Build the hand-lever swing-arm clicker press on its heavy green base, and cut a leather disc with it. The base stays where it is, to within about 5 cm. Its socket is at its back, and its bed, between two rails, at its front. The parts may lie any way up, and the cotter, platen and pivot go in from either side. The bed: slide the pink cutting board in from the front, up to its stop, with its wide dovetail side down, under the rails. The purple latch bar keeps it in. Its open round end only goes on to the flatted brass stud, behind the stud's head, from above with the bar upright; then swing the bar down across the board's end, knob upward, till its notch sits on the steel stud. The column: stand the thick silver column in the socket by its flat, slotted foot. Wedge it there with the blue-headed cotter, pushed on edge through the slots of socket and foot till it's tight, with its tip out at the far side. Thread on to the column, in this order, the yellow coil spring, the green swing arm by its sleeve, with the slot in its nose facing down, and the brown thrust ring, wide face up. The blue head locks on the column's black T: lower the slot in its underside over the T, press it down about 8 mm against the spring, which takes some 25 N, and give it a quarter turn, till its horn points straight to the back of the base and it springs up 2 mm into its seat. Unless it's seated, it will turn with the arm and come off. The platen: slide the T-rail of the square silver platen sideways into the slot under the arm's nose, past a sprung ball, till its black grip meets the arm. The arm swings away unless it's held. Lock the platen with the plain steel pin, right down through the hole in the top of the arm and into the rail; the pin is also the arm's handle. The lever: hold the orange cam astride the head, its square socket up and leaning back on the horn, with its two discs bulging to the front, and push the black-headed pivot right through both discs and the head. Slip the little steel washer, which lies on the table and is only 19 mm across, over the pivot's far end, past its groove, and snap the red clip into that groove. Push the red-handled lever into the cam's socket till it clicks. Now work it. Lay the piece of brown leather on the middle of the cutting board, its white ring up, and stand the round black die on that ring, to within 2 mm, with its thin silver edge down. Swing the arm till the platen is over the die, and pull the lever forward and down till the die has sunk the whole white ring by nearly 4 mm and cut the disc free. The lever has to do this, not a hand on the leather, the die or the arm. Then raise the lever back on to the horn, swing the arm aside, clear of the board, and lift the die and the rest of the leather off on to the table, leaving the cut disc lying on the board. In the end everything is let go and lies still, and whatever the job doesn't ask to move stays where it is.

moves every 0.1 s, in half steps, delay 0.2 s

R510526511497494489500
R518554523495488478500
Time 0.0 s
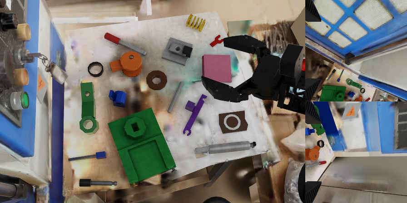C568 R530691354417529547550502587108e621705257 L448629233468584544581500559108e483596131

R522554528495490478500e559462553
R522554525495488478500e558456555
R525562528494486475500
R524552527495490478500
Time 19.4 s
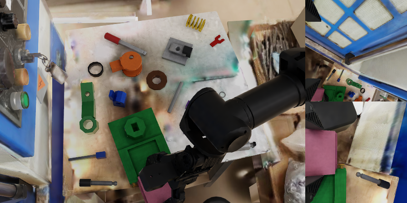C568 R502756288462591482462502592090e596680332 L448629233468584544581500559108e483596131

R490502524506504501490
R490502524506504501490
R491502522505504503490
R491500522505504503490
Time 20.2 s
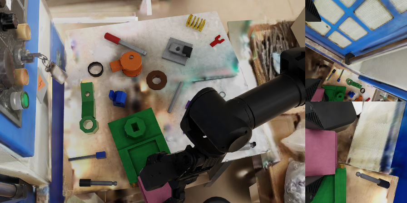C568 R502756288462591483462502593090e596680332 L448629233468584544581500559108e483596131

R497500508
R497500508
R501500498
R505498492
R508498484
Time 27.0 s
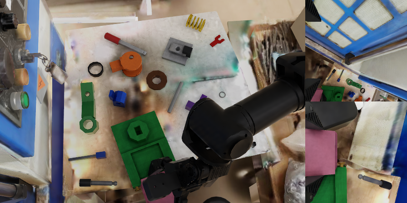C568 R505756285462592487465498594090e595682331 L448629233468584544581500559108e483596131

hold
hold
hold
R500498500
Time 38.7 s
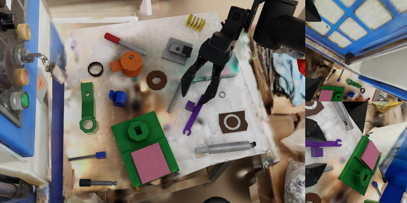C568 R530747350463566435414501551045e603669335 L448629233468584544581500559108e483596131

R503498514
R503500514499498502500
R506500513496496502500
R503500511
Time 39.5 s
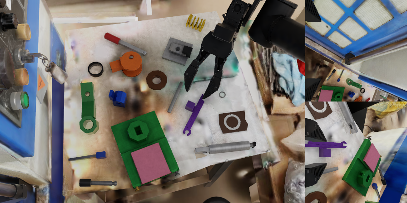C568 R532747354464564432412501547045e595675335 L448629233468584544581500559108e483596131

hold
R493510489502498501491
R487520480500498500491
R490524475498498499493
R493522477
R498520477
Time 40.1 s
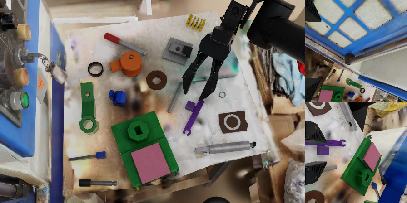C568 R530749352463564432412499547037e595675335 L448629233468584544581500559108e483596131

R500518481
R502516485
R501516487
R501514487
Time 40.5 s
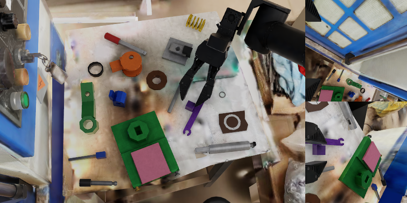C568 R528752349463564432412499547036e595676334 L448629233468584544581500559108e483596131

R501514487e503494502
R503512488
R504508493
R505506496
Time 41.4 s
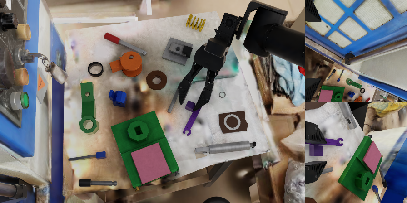C568 R528753347464564432412499547036e595676334 L448629233468584544581500559108e483596131

R504506498501500498465
R505504496499500497475
R505504496499500497479
R505504496500500500479
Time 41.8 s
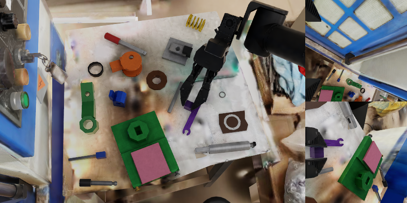C568 R527753347463564432412499547022e595676334 L448629233468584544581500559108e483596131

R505506496500500500479
R507506497
R506504499
R504504498
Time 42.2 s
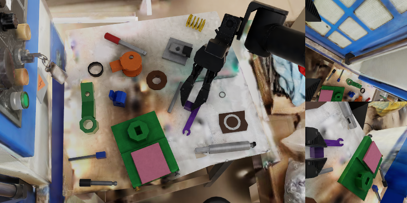C568 R527753347463564433412499547022e596675334 L448629233468584544581500559108e483596131

R505506496
R505506496
R505504496
R505504496
R505506496
R505506496
R504506498
R504504498
R505504496
R505506496
R504506498
R504506498
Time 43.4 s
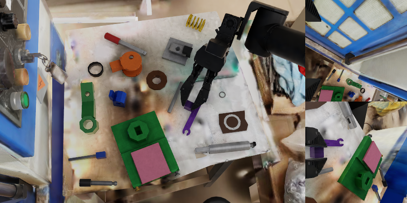C568 R527753347463564433412499547022e596675334 L448629233468584544581500559108e483596131

R505472496
R505440496499502497490
R508452503501518498490
R512482500500532500490
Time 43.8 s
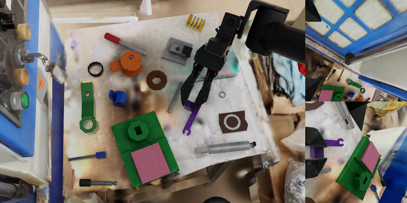C568 R528748347463564433412500548022e601671334 L448629233468584544581500559108e483596131

R523504493498534496490
R522510490498534496490
R520508491497536498490
R522508490498536496490
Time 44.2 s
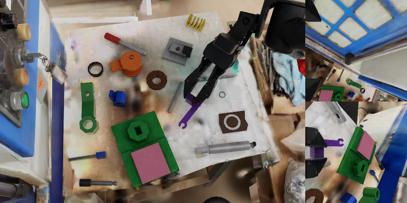C568 R528745349446564445428498569022e614661332 L448629233468584544581500559108e483596131

R521510492498536496490
R520508491497534498490
R519522488497524498490
R515530488498512496490
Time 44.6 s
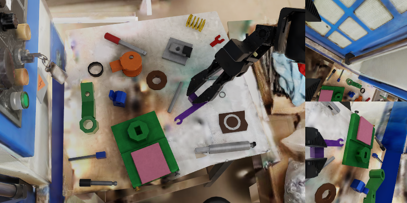C568 R530745350433564462450498586022e622653329 L448629233468584544581500559108e483596131

R511530490497508498490
R507524493498508499490
R509524494498506499490
R507516493
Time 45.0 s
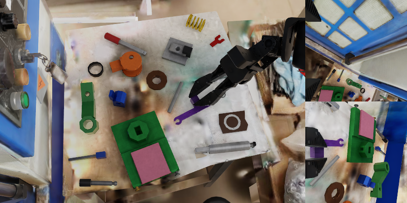C568 R531749350430564467457499590022e624652328 L448629233468584544581500559108e483596131

R506516494
R505516496
R506520494
R508518495
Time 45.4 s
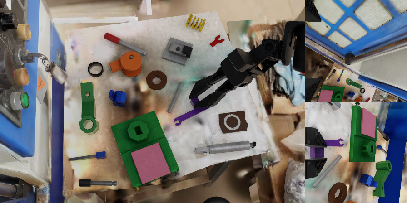C568 R531751349430563468457499590022e624653328 L448629233468584544581500559108e483596131

R508514495
R506508494
R506508494
R506508494
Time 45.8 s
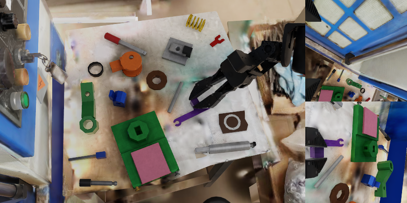C568 R531752349430563468457499591022e623654328 L448629233468584544581500559108e483596131

R506508494
R506506494
R506506494
R505504496
R505504496
R504504498
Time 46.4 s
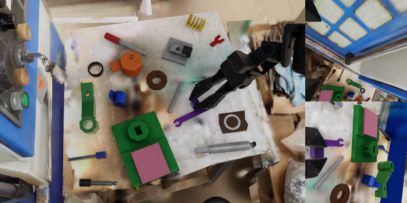C568 R532753349430564467457500590022e623654328 L448629233468584544581500559108e483596131

R504504498
R504504498
R504504498
R504504498
R504502498
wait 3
R501502498501500498517
R501502498501500498518
R498498499500500500515
R499498502500500500506
hold
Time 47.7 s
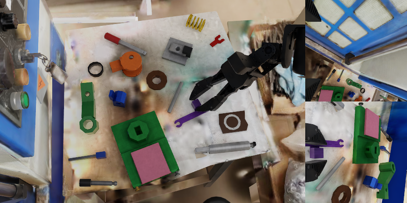C568 R532753348431564468457500590037e623654328 L448629233468584544581500559108e483596131

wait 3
R499498502498500503500
R499498502497500505500
R503502499491500518500
R504502498485500528500
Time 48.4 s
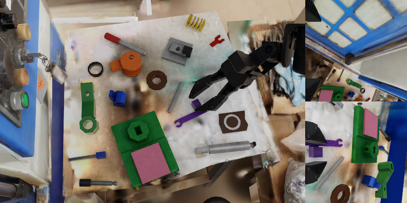C568 R532753349429563467457499590038e622656328 L448629233468584544581500559108e483596131

R513514499482500529500
R512510500483498532500
R512512500484498530500
R510514499484500530500
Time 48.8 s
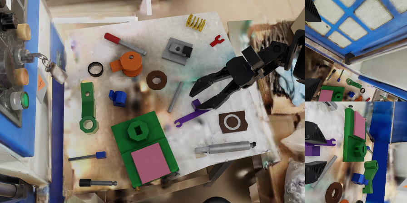C568 R532750350417539460456500590038e616669328 L448629233468584544581500559108e483596131

R502508501491502518500
R496508502
R497496508
R497496505
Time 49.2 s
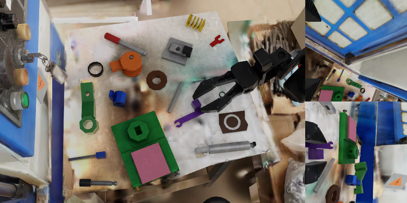C568 R534752349413525457456502590038e610682325 L448629233468584544581500559108e483596131

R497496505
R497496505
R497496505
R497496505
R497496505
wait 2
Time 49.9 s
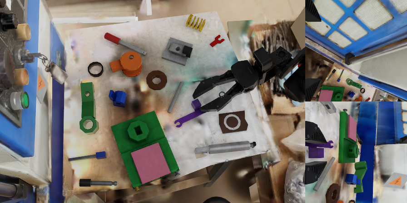C568 R533752349413525457456501590038e610682325 L448629233468584544581500559108e483596131

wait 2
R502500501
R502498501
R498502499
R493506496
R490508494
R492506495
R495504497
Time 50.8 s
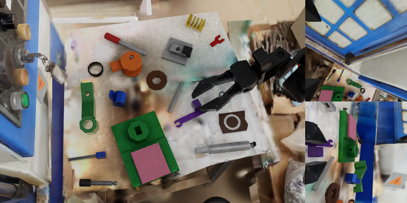C568 R532753349413525457456501590038e609683325 L448629233468584544581500559108e483596131

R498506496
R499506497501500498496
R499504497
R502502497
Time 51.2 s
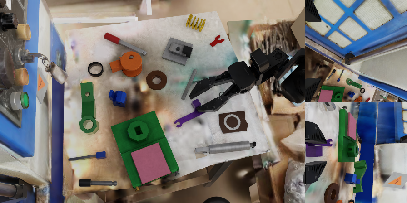C568 R531753349413525458457500590037e609683325 L448629233468584544581500559108e483596131

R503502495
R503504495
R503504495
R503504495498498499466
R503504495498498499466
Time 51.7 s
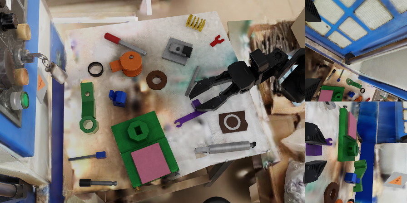C568 R531753349413525458457500590035e609683325 L448629233468584544581500559108e483596131

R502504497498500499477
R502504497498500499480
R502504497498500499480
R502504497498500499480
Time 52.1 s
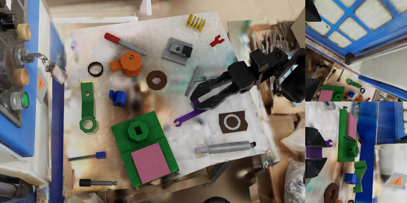C568 R531753349413525458456500590022e610681325 L448629233468584544581500559108e483596131

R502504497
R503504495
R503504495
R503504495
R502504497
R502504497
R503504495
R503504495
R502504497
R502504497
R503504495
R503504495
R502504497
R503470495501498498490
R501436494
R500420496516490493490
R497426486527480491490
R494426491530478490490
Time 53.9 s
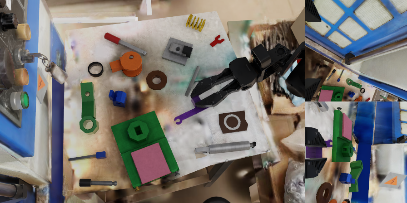C568 R531744348415530456453497588022e615672327 L448629233468584544581500559108e483596131

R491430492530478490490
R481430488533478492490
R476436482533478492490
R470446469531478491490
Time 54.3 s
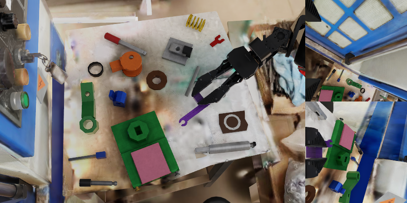C568 R530732344427547451438485577022e622655329 L448629233468584544581500559108e483596131

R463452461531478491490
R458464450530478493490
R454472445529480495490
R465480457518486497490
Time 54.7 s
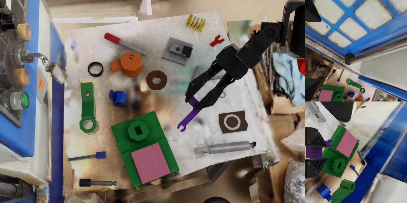C568 R524725336439564453426475562022e626646327 L448629233468584544581500559108e483596131

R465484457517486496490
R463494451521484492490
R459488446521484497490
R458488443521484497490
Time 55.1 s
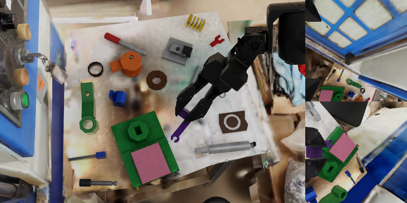C568 R518724326448574457418472550022e626644327 L448629233468584544581500559108e483596131

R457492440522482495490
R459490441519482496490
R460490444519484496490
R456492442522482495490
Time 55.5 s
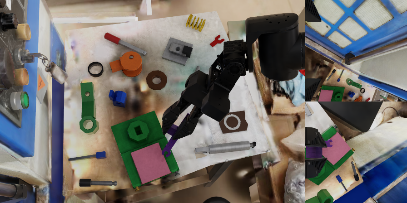C568 R511724315457582463412470536022e622647330 L448629233468584544581500559108e483596131

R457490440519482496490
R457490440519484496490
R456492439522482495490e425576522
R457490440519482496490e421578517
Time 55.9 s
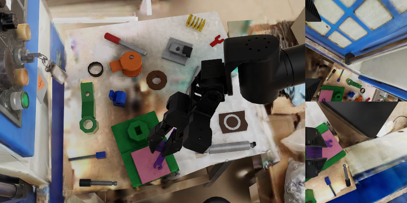C568 R503725305466590472407471522022e612656334 L448629233468584544581500559108e483596131

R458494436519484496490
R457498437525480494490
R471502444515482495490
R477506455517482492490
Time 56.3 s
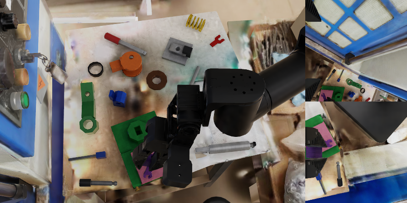C568 R495724294473595484404474505022e594668337 L448629233468584544581500559108e483596131

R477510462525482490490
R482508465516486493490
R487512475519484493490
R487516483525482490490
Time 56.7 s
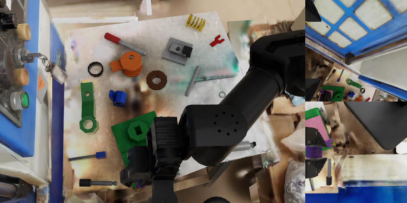C568 R490725286480598494403479492022e575672338 L448629233468584544581500559108e483596131

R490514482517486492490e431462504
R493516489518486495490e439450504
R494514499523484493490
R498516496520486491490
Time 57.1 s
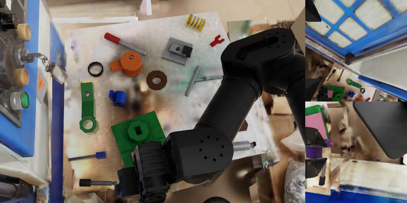C568 R488728284485599506403486479022e561669337 L448629233468584544581500559108e483596131

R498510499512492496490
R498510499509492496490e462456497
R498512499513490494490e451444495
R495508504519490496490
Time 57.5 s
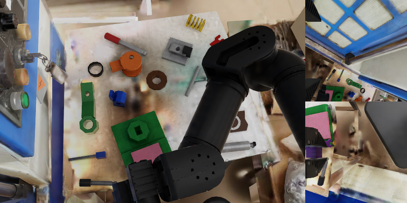C568 R488731282488598514405493471022e552663336 L448629233468584544581500559108e483596131

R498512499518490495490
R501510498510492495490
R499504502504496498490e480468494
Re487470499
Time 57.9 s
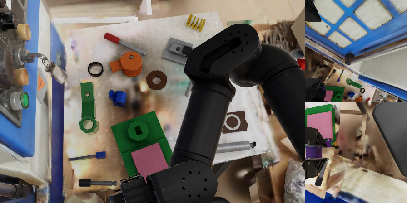C568 R487732282490597523407499464022e544656334 L448629233468584544581500559108e483596131

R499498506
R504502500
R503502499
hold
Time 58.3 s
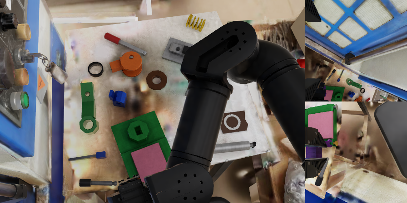C568 R487732282490597524407500464022e543653334 L448629233468584544581500559108e483596131

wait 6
R502502501
R501504503
R502506504497500501490
R502506504e504480505
R503508502e497476501
R498506503
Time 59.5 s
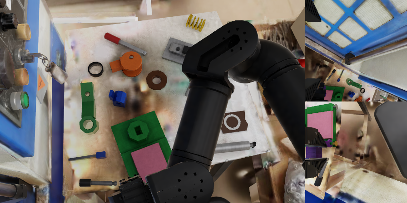C568 R487734282490597522407499464022e543653334 L448629233468584544581500559108e483596131

R502510501
R500512500
R500516500
R501520503e497496498
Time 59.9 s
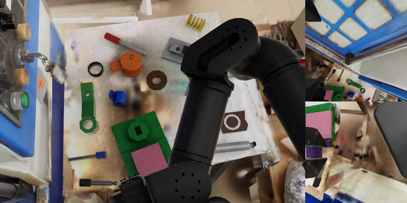C568 R487734282490597523407499463022e542650334 L448629233468584544581500559108e483596131

R502518504e498494499
R508514505500502496478
R510512506500502496478
R512512507500502496478
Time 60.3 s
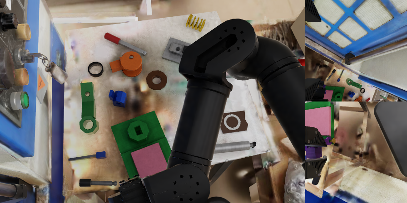C568 R486735282488597522407497462023e541650333 L448629233468584544581500559108e483596131

R512512507
R512512507
R512512507
R512512507
R512512507
R512512507
R512512507
R512512507
R512512507
R512512507
R512504507
R513496506
R511490505
R505484503
R497486501
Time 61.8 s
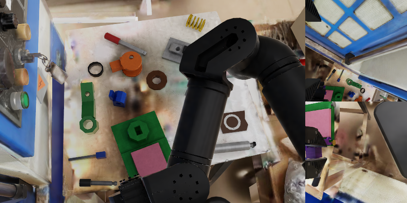C568 R488735282491597523407500463023e542649334 L448629233468584544581500559108e483596131

R494490499
R497494498
R497494498
R497494498
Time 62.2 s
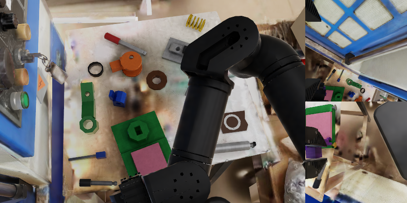C568 R488734283491597523407500463023e542648334 L448629233468584544581500559108e483596131

R497494498
R497494498
R497496498
R497498501
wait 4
R499502497497500508490
R498506496496498518490
R507510497496498510490
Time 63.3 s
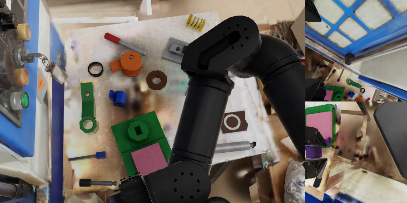C568 R486733282487597522407496463023e543649334 L448629233468584544581500559108e483596131

R514512500
R507506500
R504506500
R504506500
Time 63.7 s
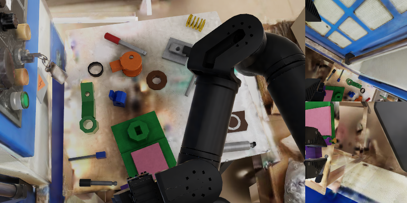C568 R487734282482596520408491463023e545649335 L448629233468584544581500559108e483596131

R504506500
R504506500
R504506500
R504504500
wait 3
R502506501
R502508501
R500510500
